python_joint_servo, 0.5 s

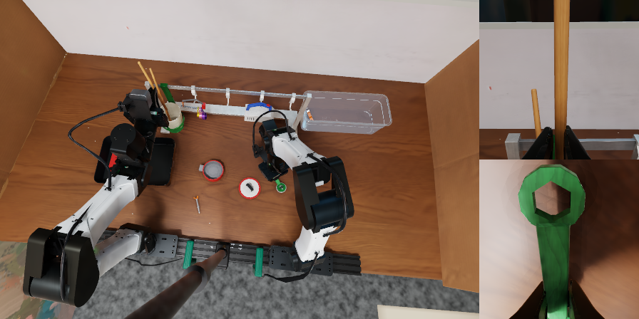R joints 23 111 67 -56 2 -17, 272 -156 27, -15 -11 -98, 61 -79 -1, 13. L joints -6 70 31 43 -6 -1, 400 229 301, 100 1 7, 1 -100 0, 6. Camera 17 -44 871, 34 2 -94, 10 -100 1
right.servo_j([0.395, 1.934, 1.165, -0.976, 0.040, -0.293])
right.gripper.move(0.013)
left.servo_j([-0.105, 1.229, 0.533, 0.747, -0.099, -0.011])
left.gripper.move(0.006)

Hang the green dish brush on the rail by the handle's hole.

right.gripper.move(0.000)
left.servo_j([-0.052, 1.398, 0.588, 0.685, -0.053, -0.058])
left.gripper.move(0.000)
